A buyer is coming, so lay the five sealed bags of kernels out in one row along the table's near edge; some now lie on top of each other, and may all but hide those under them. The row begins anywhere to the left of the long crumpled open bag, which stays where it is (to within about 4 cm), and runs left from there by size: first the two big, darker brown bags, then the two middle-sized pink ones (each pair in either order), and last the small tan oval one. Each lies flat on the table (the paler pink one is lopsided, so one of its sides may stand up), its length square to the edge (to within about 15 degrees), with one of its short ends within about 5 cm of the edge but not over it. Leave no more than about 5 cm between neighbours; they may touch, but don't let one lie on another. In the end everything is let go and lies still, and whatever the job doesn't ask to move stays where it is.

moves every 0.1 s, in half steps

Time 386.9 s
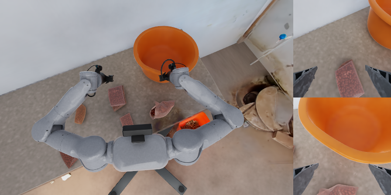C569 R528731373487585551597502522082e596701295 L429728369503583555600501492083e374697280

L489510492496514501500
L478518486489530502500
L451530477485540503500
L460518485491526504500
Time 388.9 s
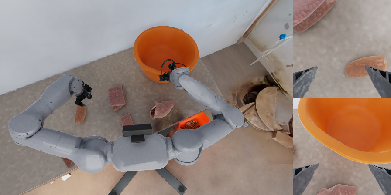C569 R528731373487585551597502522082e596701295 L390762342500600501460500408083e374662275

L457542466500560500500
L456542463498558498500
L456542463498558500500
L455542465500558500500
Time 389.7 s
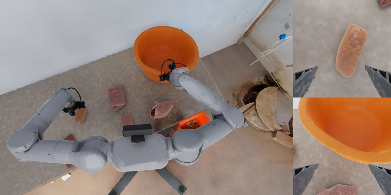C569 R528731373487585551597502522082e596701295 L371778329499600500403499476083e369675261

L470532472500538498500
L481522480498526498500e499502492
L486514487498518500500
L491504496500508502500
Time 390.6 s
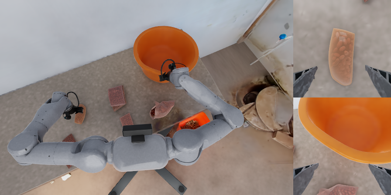C569 R528731373487585551597502522082e596701295 L368783326500600501400500493083e368678259

L502552502500498498500
L495566495
L495568493e519482577
L497554493e517488564
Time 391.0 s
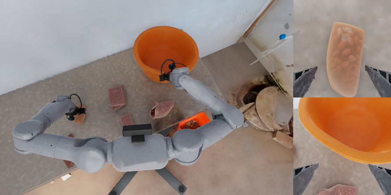C569 R528731373487585551597502522082e596701295 L368795327501600501400502492083e370674270

L494538491495502503500
L497524495
L498514498
L500506502500500502465
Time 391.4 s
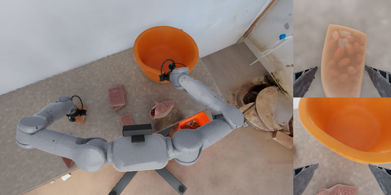C569 R528731373487585551597502522082e596701295 L368799326500600500400500492077e372674275

L500502502500500502465
L501500504502502500478
L501500504502502500484
L500500502500500500486
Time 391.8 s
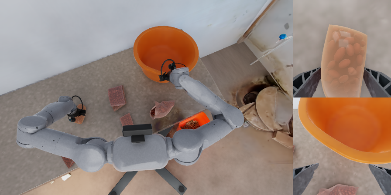C569 R528731373487585551597502522082e596701295 L368799326500600500400500493063e372674275

L500500502500500500486
L500500502500500500486
L500490502
L500480502
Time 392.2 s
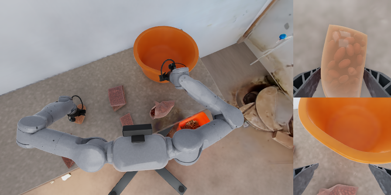C569 R528731373487585551597502522082e596701295 L368798326500600499400500493063e372674275

L500458502
L500442502
L501458508e501474484
L502482511e505478505
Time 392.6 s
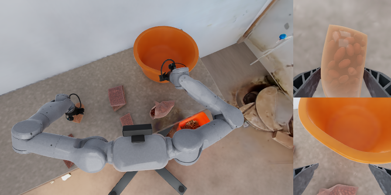C569 R528731373487585551597502522082e596701295 L368791326500600500400500492063e371671270

L498496502
hold
hold
L500468500
L500440500
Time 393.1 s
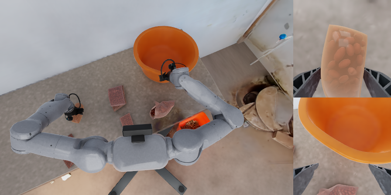C569 R528731373487585551597502522082e596701295 L368787325500600498400500493063e371668268

L486440485504498499490e503456464
L472454462504494499490e513436472
L445466421499490504490
L438470405502488502490
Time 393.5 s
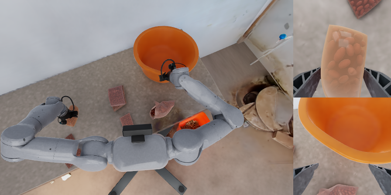C569 R528731373487585551597502522082e596701295 L362779315501600500401501488063e373658262

L430482392500488502490e529428485
L427490389499488504490e529440499
L424494382497488504490
L429498379498486502490
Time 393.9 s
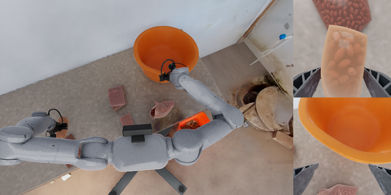C569 R528731373487585551597502522082e596701295 L349778293501600501402501480063e377648260

L425496385497486504490
L427496385498486502490e506494511
L427496385498486502490e501502518
L425498377495486503490
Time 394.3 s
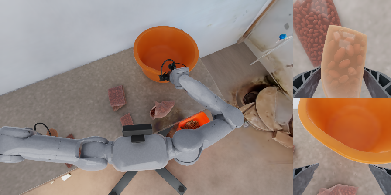C569 R528731373487585551597502522082e596701295 L335777272501600502404501471063e378647260

L427500377497486504490
L430502380498486502490e480540511
L430502382498486500490e477550516
L428500371494488501490
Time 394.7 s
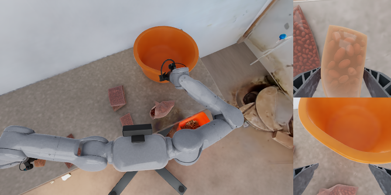C569 R528731373487585551597502522082e596701295 L321777250501600503407501462063e374656261

L433522376496488501490
L437542389498488502490e468600476
L466580431498492500490e475606479
L486602455494498501490
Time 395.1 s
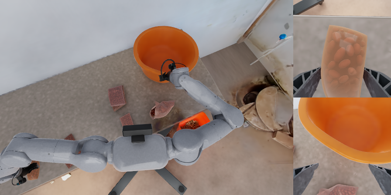C569 R528731373487585551597502522082e596701295 L311788233499600501410500456063e369672256

L503584486
L501550496
L496524499
L498518502
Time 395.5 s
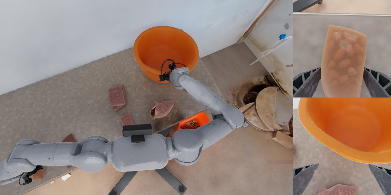C569 R528731373487585551597502522082e596701295 L312797232500600501410500456063e368681251

L500512500
L498510500
L498506498
hold
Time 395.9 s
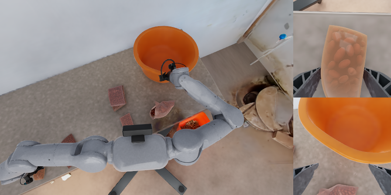C569 R528731373487585551597502522082e596701295 L312799232500600501410500456063e368682250

hold
hold
L498500500498500500514
L498500500498500500512
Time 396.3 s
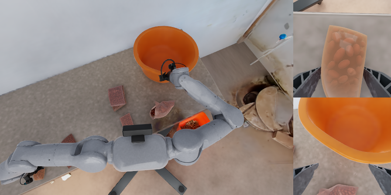C569 R528731373487585551597502522082e596701295 L311799232500600501410500456069e368682250

L500500502500500500509
hold
hold
hold
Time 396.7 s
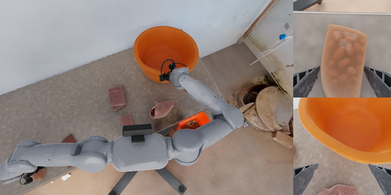C569 R528731373487585551597502522082e596701295 L311799232500600501410500456074e368681251

L500474500
L500450500
L497414495
L499394494
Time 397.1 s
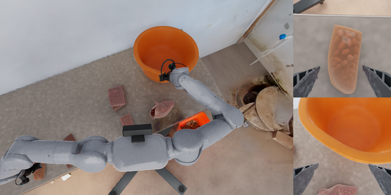C569 R528731373487585551597502522082e596701295 L312788233500600502410501456074e368675255

L496428491e508470556
L497474491e504500535
L507502485
L503500494
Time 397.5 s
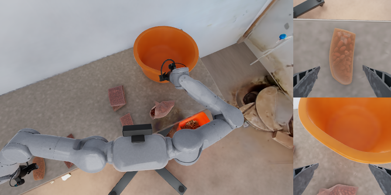C569 R528731373487585551597502522082e596701295 L311782232500600501410500456074e369672261

hold
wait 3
L511500504500514500509
L523502510500530500509
L538502517500544500505
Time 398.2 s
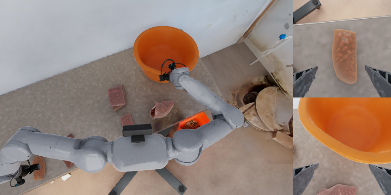C569 R528731373487585551597502522082e596701295 L314782233499600501404500470082e370670264

L545502520500554500500e512496557
L551502521498558498500e514504568
L553502512494558499500
L552502516498558500500
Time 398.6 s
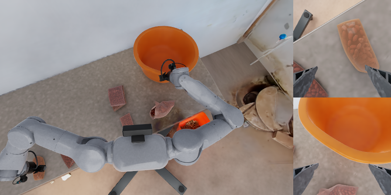C569 R528731373487585551597502522082e596701295 L324782238499600501401499513082e373670276

L551502520498558498500
L549508519498558498500
L549514519498558500500
L552524516496558499500
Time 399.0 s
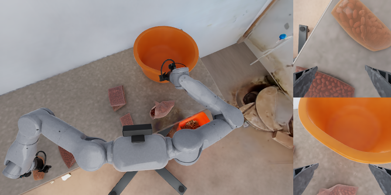C569 R528731373487585551597502522082e596701295 L333784243499600501416499554082e377674287

L554528514496558499500
L547526513498548498500
L539522509498538498500e503486505
L523518508498526500500e494468487
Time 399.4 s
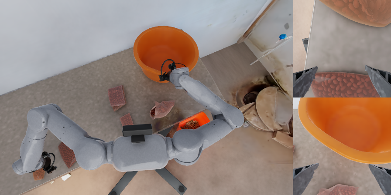C569 R528731373487585551597502522082e596701295 L341789244500600498438501579082e380678293

L515514517504514501500
L506508509504506501500
L504504501
hold
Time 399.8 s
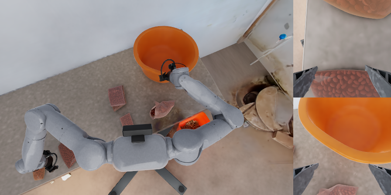C569 R528731373487585551597502522082e596701295 L343790246500600500442500581082e379676291

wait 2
L500536500
L500572500
L506562503
L509534506
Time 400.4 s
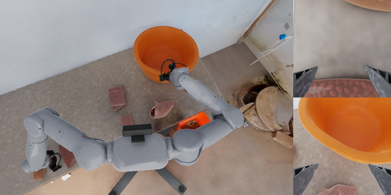C569 R528731373487585551597502522082e596701295 L343800246500600500442500581082e377679288

L521514510500492500500
L532506512500486500500e505484505
L546502515498474500500e506476509
L551500521500464500500
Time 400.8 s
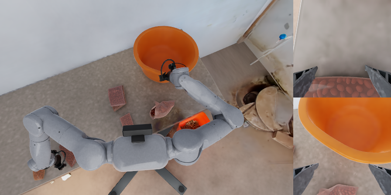C569 R528731373487585551597502522082e596701295 L349802247499600499433500574082e377678289

L553500524502462498500
L552500526502462498500
L550500529502462498500
L549500533502462498500
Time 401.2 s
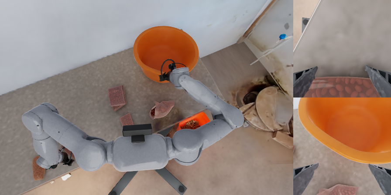C569 R528731373487585551597502522082e596701295 L360802252500600499413500549082e379673291

L546500537500462500500e513478517
L545500541500462500500e515478517
L543500544502462498500
L540498546502462498500
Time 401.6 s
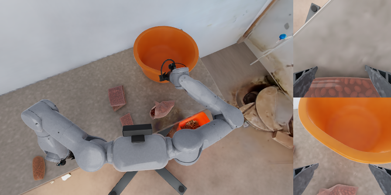C569 R528731373487585551597502522082e596701295 L367802257500600499403500526082e381669293

L536498549502462498500
L533500553502462498500
L529500554502462500500e508480503
L528500558504462501500e509482504
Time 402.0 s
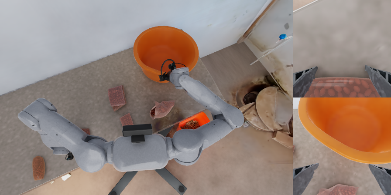C569 R528731373487585551597502522082e596701295 L374802267500600499400499493082e382663292

L524498557502464500500
L520498559502462498500
L515498562504462499500
L511500561504462499500
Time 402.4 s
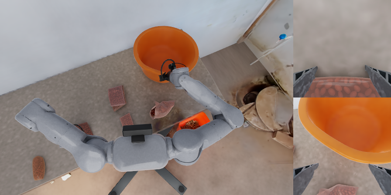C569 R528731373487585551597502522082e596701295 L378802277500600499406500466082e382660290

L505500562502462500500
L501500563502462500500e502494500
L496500564504462501500e504498503
L491500559502462500500
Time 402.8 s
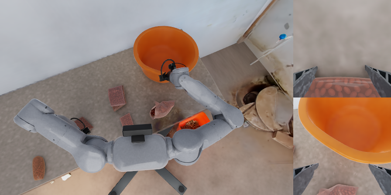C569 R528731373487585551597502522082e596701295 L378802288500600499420500440082e382659289

L477500559502474500500
L463500560502486500500
L442500561502508502500
L430500558502526502500
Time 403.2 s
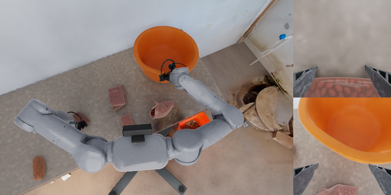C569 R528731373487585551597502522082e596701295 L371802299501600499422501438082e382660290

L426500562502532502500
L427500564502532502500e516522535
L444500551502526502500e514520533
L459500535499518504500
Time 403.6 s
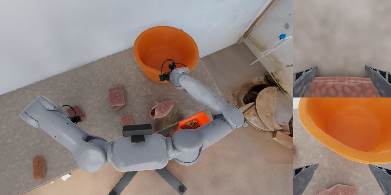C569 R528731373487585551597502522082e596701295 L359802310501600500411501455082e384664294

L478500522500510502500
L484500519500508500500
L492498509
L498496502
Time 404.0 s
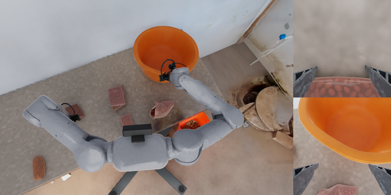C569 R528731373487585551597502522082e596701295 L357802312501600500409501459082e384664295

L504476491
L508458481
L504444487
L501438494
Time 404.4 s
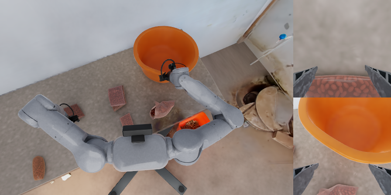C569 R528731373487585551597502522082e596701295 L358794309501600499409500459082e386658294

L500460500
L498484502
hold
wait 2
L530500503500514502500
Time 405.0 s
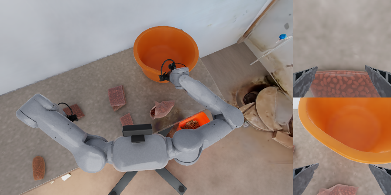C569 R528731373487585551597502522082e596701295 L359790309500600500408500460082e388654293

L564500506500526502500
L608500510500542498500
L626500511500550498500
L638502511500554498500e566480551
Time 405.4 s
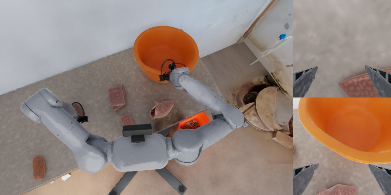C569 R528731373487585551597502522082e596701295 L379790311499600501401500489082e395650298

L639502509500554498500e575486556
L638504503498556500500
L638504503498556500500
L639504505498554500500
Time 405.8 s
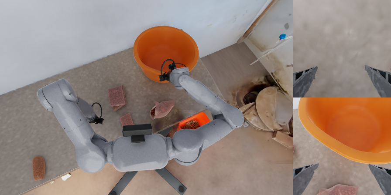C569 R528731373487585551597502522082e596701295 L406791313499600501404499528082e410648308

L637504505498554498500
L639504507498556498500e601502539
L637502507498556500500e610504534
L637504505498556500500
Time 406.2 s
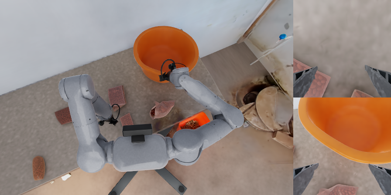C569 R528731373487585551597502522082e596701295 L433791315500600500421500562082e428648314

L637504505498556500500
L637506507500556500500
L639506509500556498500
L619506505500548498500
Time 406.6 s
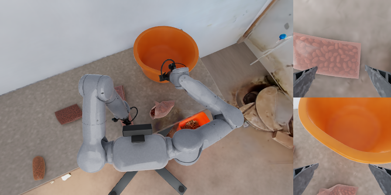C569 R528731373487585551597502522082e596701295 L459792317500600500450500587082e445650316

L601506506500540498500
L566508504500526500500
L544508502500516500500e499518508
L520506500500508500500e484514509
